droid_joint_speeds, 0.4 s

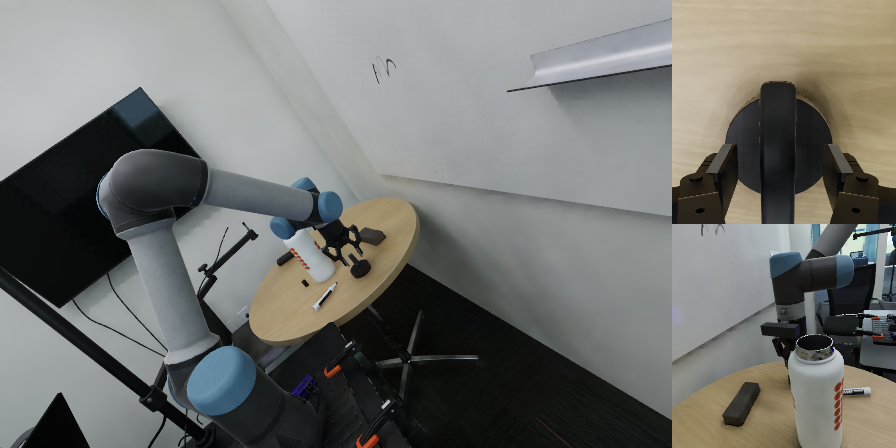R joints -207 -66 114 -138 -90 -52, 542 -120 64, 0 1 -100, 43 -90 0, 45. Camera -391 -524 578, 86 35 -36, 11 -83 -55

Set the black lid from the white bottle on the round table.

[0.01, -0.09, -0.04, 0.13, -0.02, 0.01, 0.21]
